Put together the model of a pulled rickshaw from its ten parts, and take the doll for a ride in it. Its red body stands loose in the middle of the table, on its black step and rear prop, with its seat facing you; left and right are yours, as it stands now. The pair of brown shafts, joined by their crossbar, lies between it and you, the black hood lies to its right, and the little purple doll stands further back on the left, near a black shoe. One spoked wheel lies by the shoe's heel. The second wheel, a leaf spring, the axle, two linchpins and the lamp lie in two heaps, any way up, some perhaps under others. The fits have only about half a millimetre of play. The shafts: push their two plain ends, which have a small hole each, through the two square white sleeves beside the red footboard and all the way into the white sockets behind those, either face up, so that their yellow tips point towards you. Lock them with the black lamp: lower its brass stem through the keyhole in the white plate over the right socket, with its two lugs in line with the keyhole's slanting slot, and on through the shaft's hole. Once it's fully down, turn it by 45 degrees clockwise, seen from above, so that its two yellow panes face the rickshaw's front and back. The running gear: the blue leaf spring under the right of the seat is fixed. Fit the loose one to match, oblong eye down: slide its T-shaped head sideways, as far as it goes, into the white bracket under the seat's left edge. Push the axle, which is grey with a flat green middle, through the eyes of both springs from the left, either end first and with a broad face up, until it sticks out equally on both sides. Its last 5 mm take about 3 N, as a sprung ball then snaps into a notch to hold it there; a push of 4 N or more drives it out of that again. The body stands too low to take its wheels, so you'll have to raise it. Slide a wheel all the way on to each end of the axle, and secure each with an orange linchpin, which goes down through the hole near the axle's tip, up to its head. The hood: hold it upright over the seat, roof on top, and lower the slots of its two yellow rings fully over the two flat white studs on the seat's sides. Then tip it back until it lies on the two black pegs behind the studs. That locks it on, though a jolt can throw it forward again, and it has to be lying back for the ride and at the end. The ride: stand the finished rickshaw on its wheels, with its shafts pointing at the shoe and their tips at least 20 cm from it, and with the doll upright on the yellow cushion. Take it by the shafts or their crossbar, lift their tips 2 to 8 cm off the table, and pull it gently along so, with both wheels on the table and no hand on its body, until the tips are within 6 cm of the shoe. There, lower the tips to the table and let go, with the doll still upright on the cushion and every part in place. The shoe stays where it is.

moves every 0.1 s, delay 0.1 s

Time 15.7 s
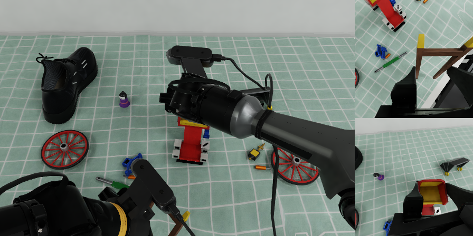C551 R513619358509576564599501484072 L492622288532591526563500422072

L508490498500500496490
L508490498500500496490
L508489498500500496490
L507490498500499496490
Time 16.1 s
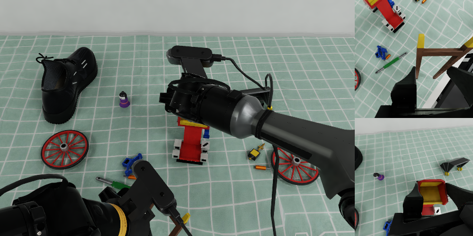C551 R513619358509576564599501484072 L492622287533591526561501421072

L505492499500499497490
L504495500
L502498500
hold
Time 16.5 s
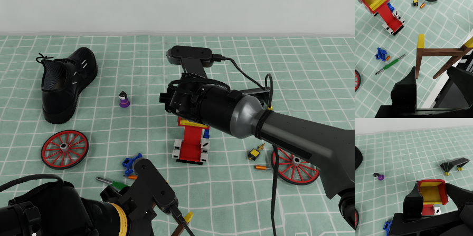C551 R513619358509576564599501484072 L493620287535590527561500421072

hold
hold
L500500500503506503490
L499500500507513505490
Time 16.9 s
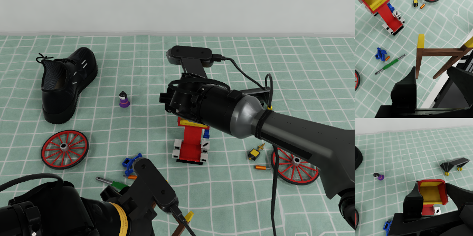C551 R513619358509576564599501484072 L494619287535590526562499421072

L499500501510518507490
L498500502512521509490
L498500502512522509490
L497500502513522510490
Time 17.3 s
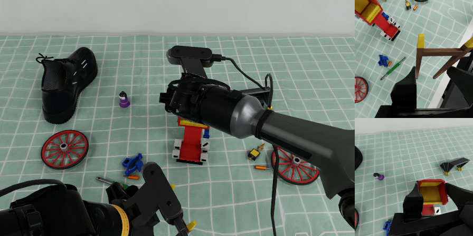C551 R513619358509576564599501484072 L494619287534590528547509412072

L498499501513522510490
L498499501513522510490
L497500502512522510490
L498500502512522510490
